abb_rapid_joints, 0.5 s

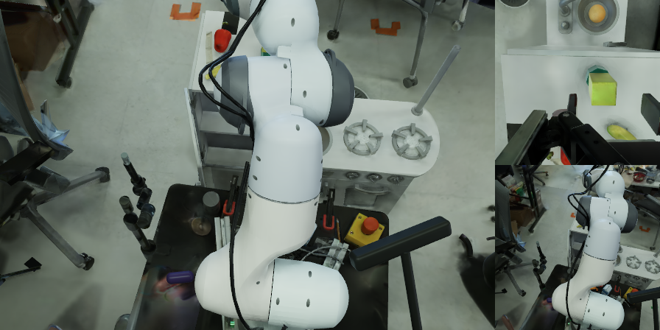R joints 3 39 11 -74 -14 112 -80, 725 110 141, 1 -10 -99, -99 -12 0, 65. Camera -190 7 1106, 45 8 -89, 17 -98 0
MoveAbsJ [3.0,39.3,10.6,-74.1,-13.7,111.6,-80.0], vmax, fine, tool0;
g_MoveTo 65.4;

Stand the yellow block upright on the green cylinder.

MoveAbsJ [1.6,31.0,11.7,-81.5,-11.7,110.6,-81.2], vmax, fine, tool0;
g_MoveTo 64.6;
